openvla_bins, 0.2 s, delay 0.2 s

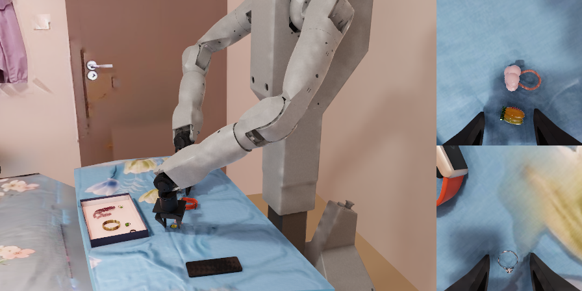R -139 181 2047, -5 97 26, -91 -15 39, 39. L -158 273 1794, 5 80 60, 98 7 -17, 46. Base. Camera 885, 0 -94 -34

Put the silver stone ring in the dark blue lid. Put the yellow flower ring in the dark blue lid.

128 128 128 127 126 128 97 128 128 128 128 128 128 119 128 128 128
